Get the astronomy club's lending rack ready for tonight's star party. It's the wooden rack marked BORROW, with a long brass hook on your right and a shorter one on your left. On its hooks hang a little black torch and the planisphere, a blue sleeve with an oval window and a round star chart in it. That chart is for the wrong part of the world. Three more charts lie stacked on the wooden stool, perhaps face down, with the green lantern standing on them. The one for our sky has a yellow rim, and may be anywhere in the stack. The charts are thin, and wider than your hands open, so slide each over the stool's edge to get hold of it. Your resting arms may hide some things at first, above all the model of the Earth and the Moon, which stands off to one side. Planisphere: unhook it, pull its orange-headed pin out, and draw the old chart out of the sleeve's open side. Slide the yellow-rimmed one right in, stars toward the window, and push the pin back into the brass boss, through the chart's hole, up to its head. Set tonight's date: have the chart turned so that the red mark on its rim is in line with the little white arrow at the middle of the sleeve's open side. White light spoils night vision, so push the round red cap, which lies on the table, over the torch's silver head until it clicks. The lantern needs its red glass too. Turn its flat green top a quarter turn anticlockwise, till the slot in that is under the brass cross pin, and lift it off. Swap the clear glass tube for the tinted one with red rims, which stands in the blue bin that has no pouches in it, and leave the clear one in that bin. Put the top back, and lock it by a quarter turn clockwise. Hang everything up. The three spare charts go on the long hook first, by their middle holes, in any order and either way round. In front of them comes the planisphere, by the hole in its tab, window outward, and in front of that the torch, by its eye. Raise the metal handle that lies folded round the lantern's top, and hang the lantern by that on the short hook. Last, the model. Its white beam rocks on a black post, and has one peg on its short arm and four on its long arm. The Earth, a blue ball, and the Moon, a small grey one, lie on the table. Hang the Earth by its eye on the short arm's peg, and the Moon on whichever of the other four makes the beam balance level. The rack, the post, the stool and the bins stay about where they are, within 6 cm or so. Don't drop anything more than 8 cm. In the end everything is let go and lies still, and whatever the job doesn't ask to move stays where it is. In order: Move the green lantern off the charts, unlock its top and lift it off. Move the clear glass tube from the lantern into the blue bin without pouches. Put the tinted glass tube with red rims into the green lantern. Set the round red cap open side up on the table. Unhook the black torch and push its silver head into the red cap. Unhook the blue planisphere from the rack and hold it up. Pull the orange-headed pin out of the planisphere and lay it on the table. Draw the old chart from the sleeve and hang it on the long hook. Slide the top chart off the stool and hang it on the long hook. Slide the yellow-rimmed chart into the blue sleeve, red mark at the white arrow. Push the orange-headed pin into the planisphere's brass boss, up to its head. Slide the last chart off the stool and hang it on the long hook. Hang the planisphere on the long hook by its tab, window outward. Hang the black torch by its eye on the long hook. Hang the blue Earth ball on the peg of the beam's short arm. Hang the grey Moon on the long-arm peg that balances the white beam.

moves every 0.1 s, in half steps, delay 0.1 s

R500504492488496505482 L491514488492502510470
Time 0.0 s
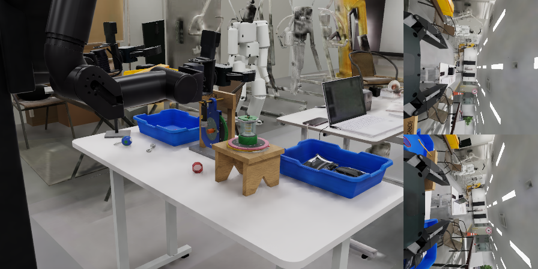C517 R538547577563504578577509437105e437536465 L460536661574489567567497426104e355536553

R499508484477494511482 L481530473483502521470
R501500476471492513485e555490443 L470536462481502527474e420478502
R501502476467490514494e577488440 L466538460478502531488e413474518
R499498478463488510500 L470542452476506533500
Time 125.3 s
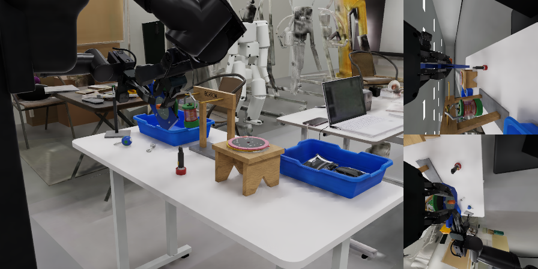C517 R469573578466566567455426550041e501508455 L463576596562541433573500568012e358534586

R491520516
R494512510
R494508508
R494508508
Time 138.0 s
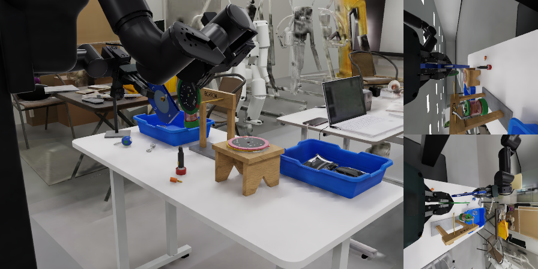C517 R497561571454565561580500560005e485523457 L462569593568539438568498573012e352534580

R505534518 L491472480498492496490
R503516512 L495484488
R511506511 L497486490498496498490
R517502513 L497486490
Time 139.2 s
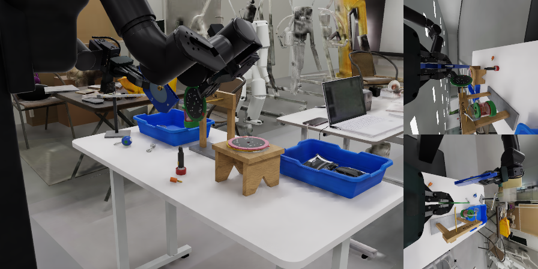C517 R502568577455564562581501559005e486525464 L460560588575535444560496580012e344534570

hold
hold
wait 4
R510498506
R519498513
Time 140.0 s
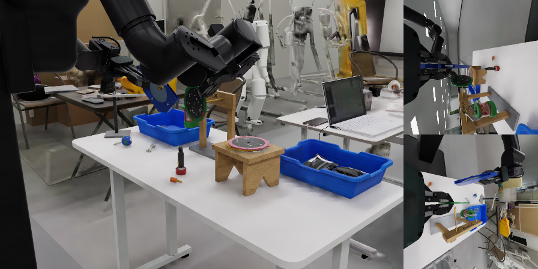C517 R503568577455564562581501558005e486525465 L460560588575535444560497580012e344534570

R523500517
R521502519
R519504519
R519504517
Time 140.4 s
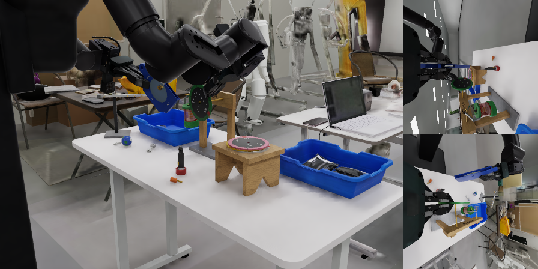C517 R507568581455564562581501558005e488524469 L460560588575535444560497580012e344534570

R525502521500504500497
R529502525
R536500534500506500497
R540498536500508500497
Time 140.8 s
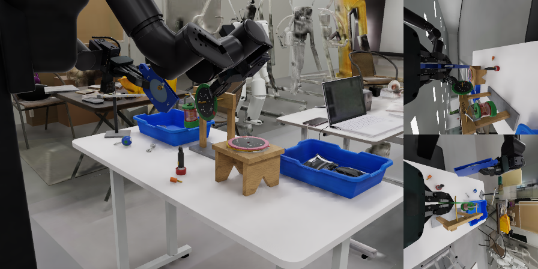C517 R512569585456564563583501556005e490524474 L460560588575535444560497580012e344534570

R536498532502508500497
R523498521
R517500517500504500497
R517500517
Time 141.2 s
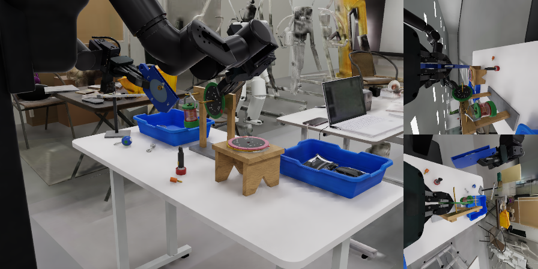C517 R519569590459564565585501553005e492522480 L460560588575535444560497580012e344534570

R515500515500504500497
R513500513
R511500511
R511502511
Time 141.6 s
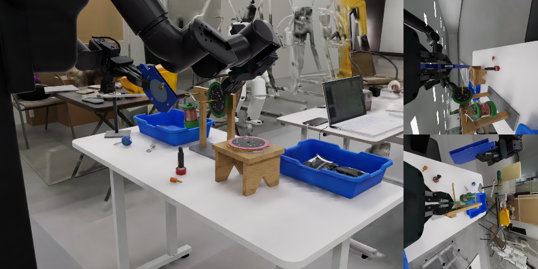C517 R522569593460564566586501551005e493521483 L460560588575535444560497580012e344534570

R511502511
R511502511
R506500506
hold
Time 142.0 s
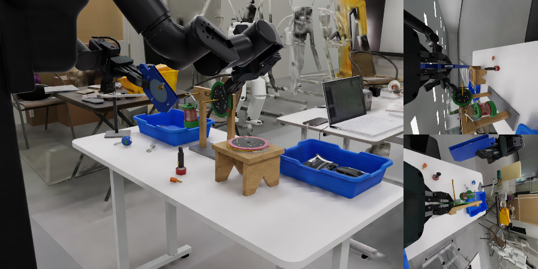C517 R524569594461564566586501551005e494520486 L460560588575535444560497580012e344534570

hold
hold
R498502500500500500514
R498502500500502500509
R500500500500502500506
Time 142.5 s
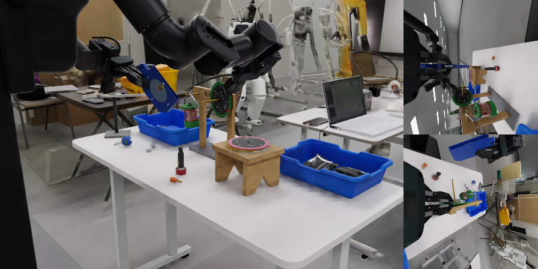C517 R524569595461564566586500551009e494520486 L460560588575535444560497580012e344534570

hold
hold
hold
R513484481
R522466463
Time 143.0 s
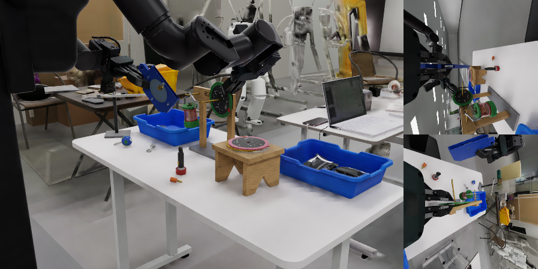C517 R524568594461564566586501550013e495520485 L460560588575535444560497580012e344534570

R530474451492498496500
R528492451486496491500
R526516451477496487540
R523536449469494482540
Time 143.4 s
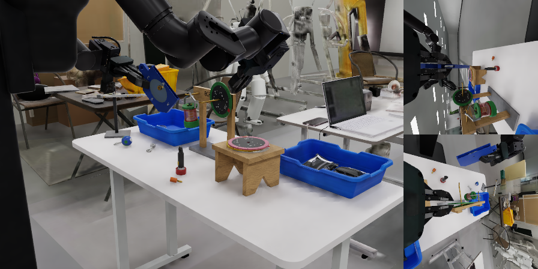C517 R529566585463570561586501551017e497518481 L460560588575535444560497580012e344534570

R521544449467492482540
R521544449467492482540
R525546447465492482537
R523546447465492482525
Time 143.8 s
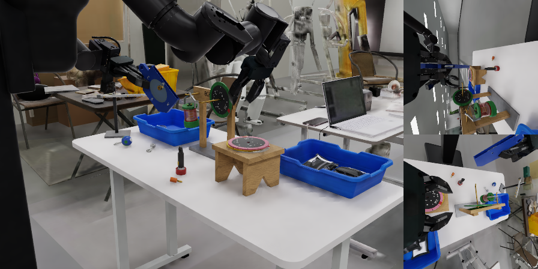C517 R534575574470586541584503555070e501514480 L460560588575535444560497580012e344534570

R525546449465492480512
R523544449467492482500
R511526471480496491500
R511522475482496491500
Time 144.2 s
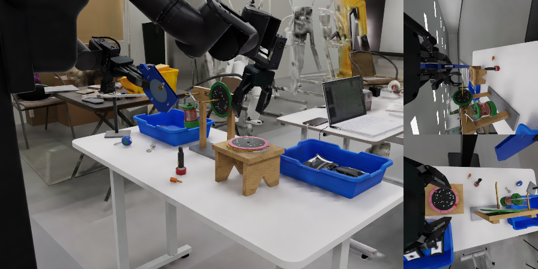C517 R538584564480596519581506558088e503512483 L460560588575535444560497580012e344534570

R513524471481496489500
R509526472480496491500
R507518480486496493500e510486508
R507514484488498495500e510486506
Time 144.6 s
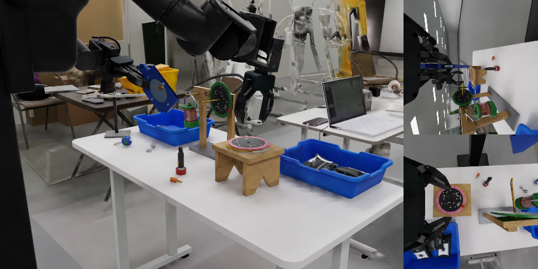C517 R541589559486599506580508559088e504511484 L460560588575535444560497580012e344534570

R511510483488498493500
R509510486490498494500
R502510490492498496500
R502510490494498498500
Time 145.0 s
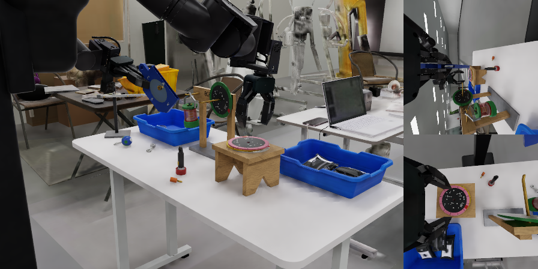C517 R542591556490599499580509559088e505509486 L460560588575535444560497580012e344534570

R502508490494498498500
R504508490492498496500
R500506494
R498502500
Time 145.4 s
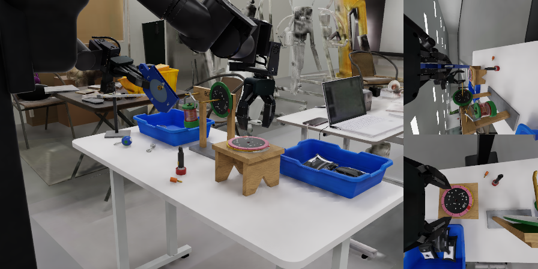C517 R543593554492600494580509560088e505509487 L460560588575535444560497580012e344534570

Re508490500
Re508490500
R506498498
hold
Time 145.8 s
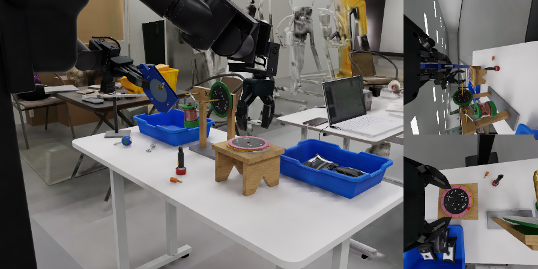C517 R543593554492600494580510560088e506508487 L460560588575535444560497580012e344534570

hold
hold
hold
hold
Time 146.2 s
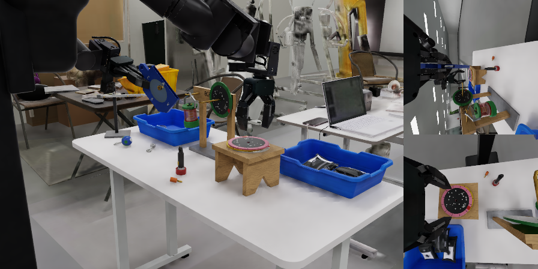C517 R543593554492600494580510560088e506508487 L460560588575535444560497580012e344534570

hold
hold
R498506500
R496510502
R494512502
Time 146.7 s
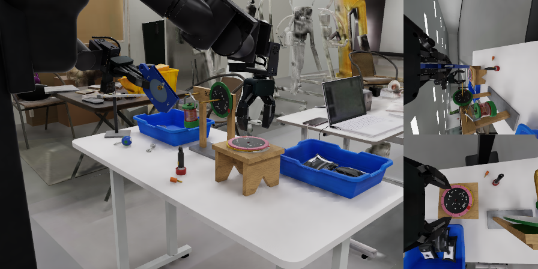C517 R543594554493600494580509560088e506508487 L460560588575535444560497580012e344534570

R492514504
R492516504
R492514504
R490514503
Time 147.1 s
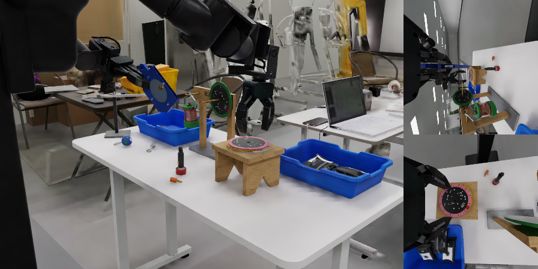C517 R543596554493600494580509559088e505509488 L460560588575535444560497580012e344534570

R490514503
R490514503
R492514504
R492516504
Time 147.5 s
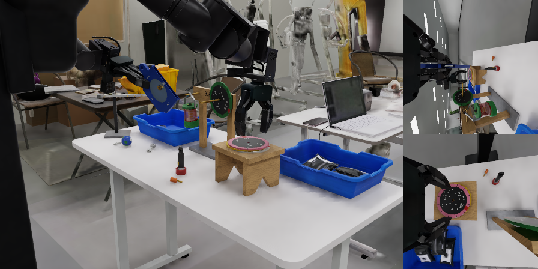C517 R542598555493600494580509559088e504510489 L460560588575535444560497580012e344534570

R492514502
R494514502
R496516502
R494514502
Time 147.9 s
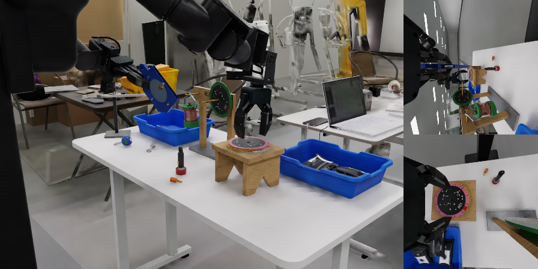C517 R542600555493600494580509559088e504510490 L460560588575535444560497580012e344534570

R494510500
R494510500
R496510500
R496510502
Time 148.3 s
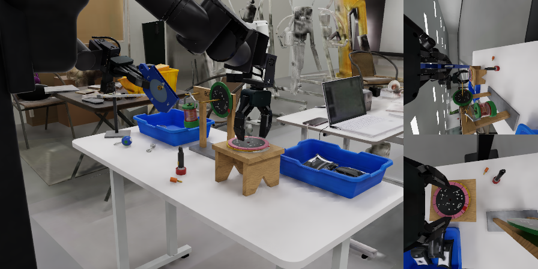C517 R541602555493600494580509559088e503511491 L460560588575535444560497580012e344534570

R496508502
R496508502
R496508502
R500500500
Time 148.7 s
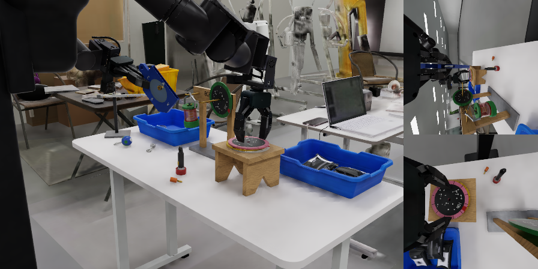C517 R542603555493600494580509560089e503511491 L460560588575535444560497580012e344534570

R500500500
hold
hold
hold
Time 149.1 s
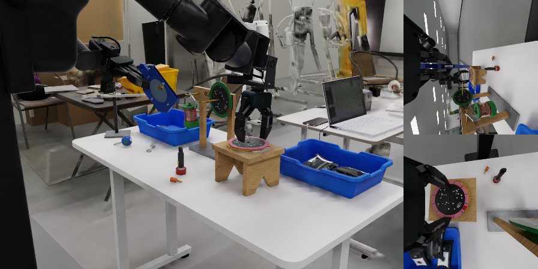C517 R542603555493600494580509560089e503511492 L460560588575535444560497580012e344534570

hold
R502500506
R505496512
R507498514
R511500515
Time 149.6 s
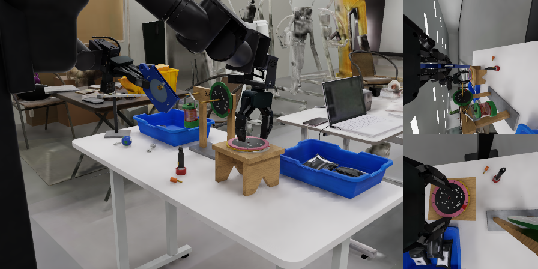C517 R543603556492600494580510560089e503510493 L460560588575535444560497580012e344534570

R508504508
R504506504
R492506496
R485502489
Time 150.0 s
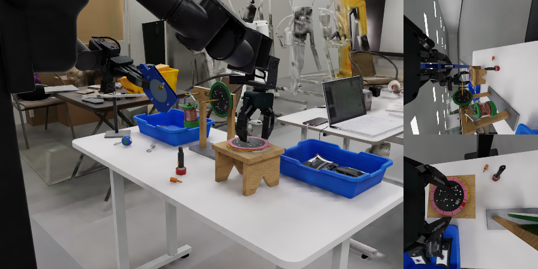C517 R543604558492600494580510560089e503510495 L460560588575535444560497580012e344534570

R475502479
R473502475
R477502479
R483500483
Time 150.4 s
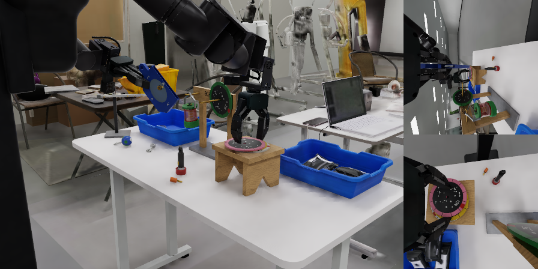C517 R539604555493600494579510560089e502512490 L460560588575535444560497580012e344534570

R485500485
R487500485
R489500487
R491500488
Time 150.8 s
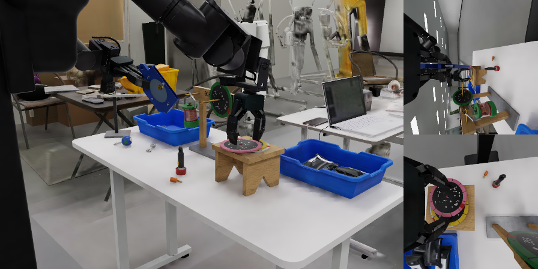C517 R536604552492600494579510560089e502513486 L460560588575535444560497580012e344534570

R489500487
R491500490
R494500494
R498500496
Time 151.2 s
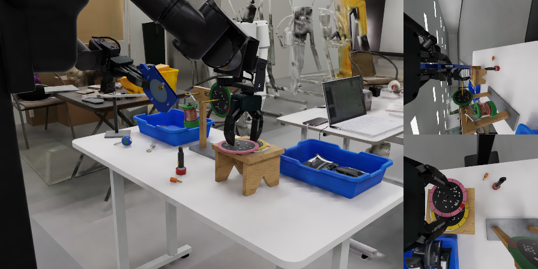C517 R533604551493600494579510560089e502513483 L460560588575535444560497580012e344534570

hold
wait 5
R508492502
R512484507
R510464508
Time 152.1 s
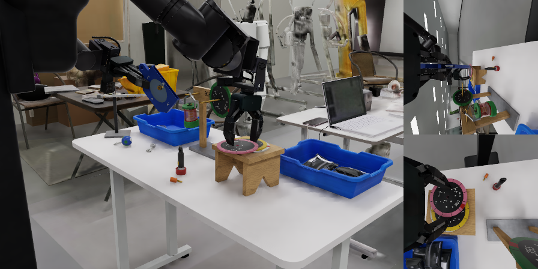C517 R534604550492599493580510560089e502513482 L460560588575535444560497580012e344534570

R504450506
R492444496504498496500
R483446483504498496500
R478468467513496489500
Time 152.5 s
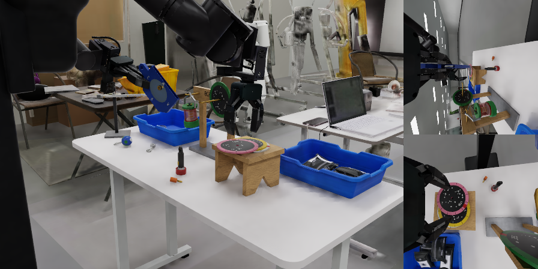C517 R533594550493600494580509560089e504511478 L460560588575535444560497580012e344534570

R482488461523494479500
R479504449525494477460
R479510445525494477460
R479514445525494475460
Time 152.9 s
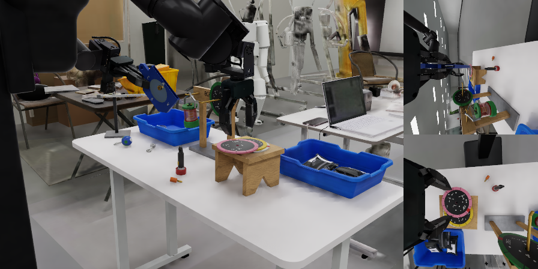C517 R531591543509599511577486562072e501510459 L460560588575535444560497580012e344534570

R477514445525494475464
R473516447525492477476
R475516449525492477486
R476516453525492479495
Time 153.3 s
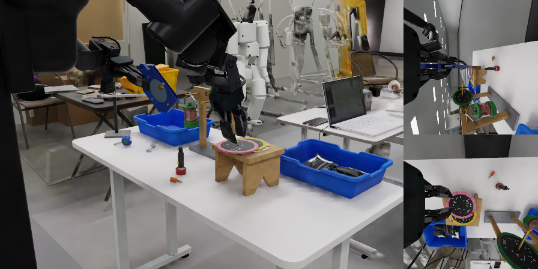C517 R529592535527591532569458559030e493505439 L460560588575535444560497580012e344534570

R476518457523492479500
R478518463523494477500
R476520469525494477500
R477520475525494477500
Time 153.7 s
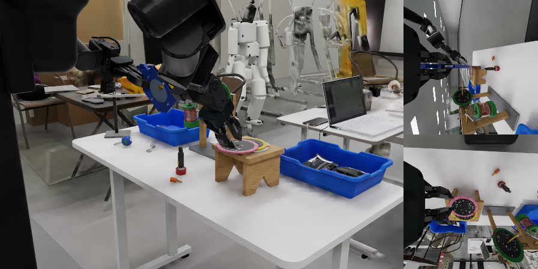C517 R526593530541576551556435552027e488498427 L460560588575535444560497580012e344534570

R481522479523494477500
R481522489525494477500
R478524493527494477500
R480524497527494477500
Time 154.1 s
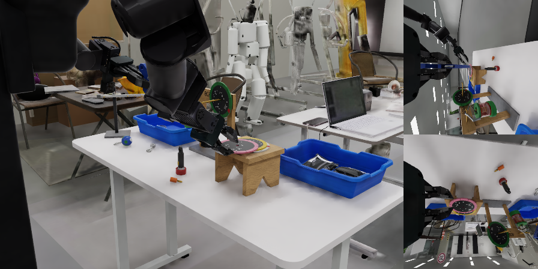C517 R524595528550555567539416539027e481500424 L460560588575535444560497580012e344534570

R482522501525494477500
R486520505527496477500
R488518509527496477500
R492514508515498487500
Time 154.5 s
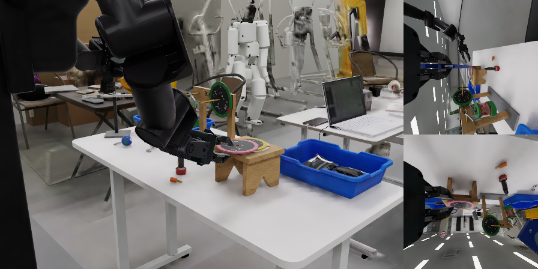C517 R521598528555530578521405522027e474509427 L460560588575535444560497580012e344534570

R494512508515498489500
R493504512521494483500
R492514508517496485500
R496510510519496485500
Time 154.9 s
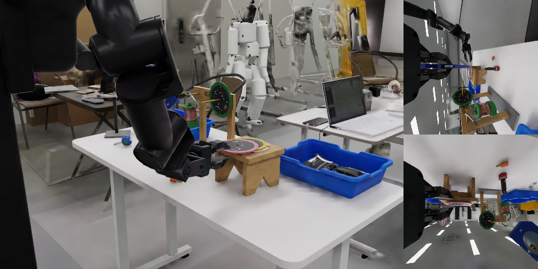C517 R520600529555514582510401511027e470517433 L460560588575535444560497580012e344534570

R493508514523496481500
R496508510513498489500
R499506510
R500498506
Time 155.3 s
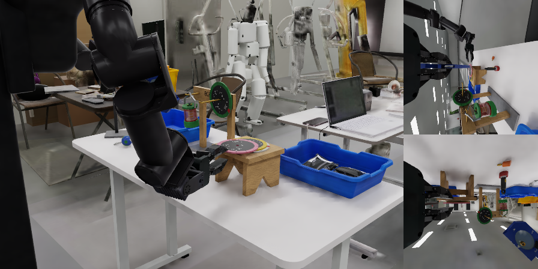C517 R519601530554501584500400501027e467523440 L460560588575535444560497580012e344534570

R498500504
R498500504
R498500504
R498498504
hold
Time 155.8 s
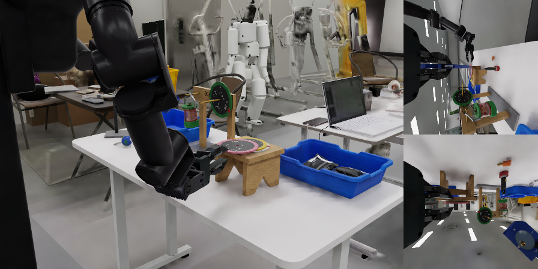C517 R519601531554500584500400500027e468524441 L460560588575535444560497580012e344534570

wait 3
R507500510
R513500519
R517500521
R511500515
R509500512
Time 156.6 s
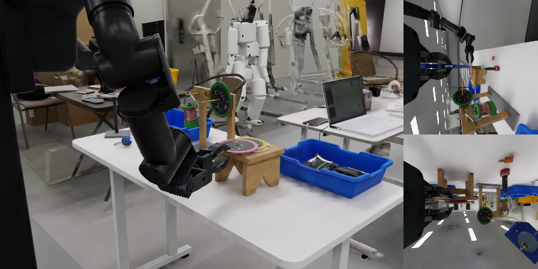C517 R521601534554500584500400500027e468524442 L460560588575535444560497580012e344534570

R507502510
R509500512
R507500510
R508500508
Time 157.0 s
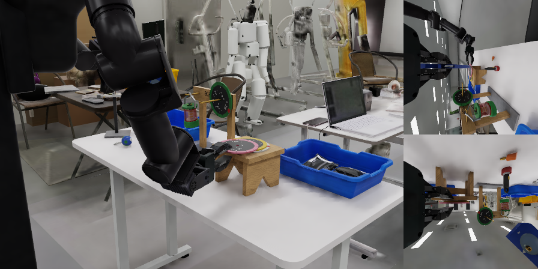C517 R522601536554500584500400500027e469525444 L460560588575535444560497580012e344534570

R506502508
R504502506500500500474
R502500504500500500474
R502500500500500500483
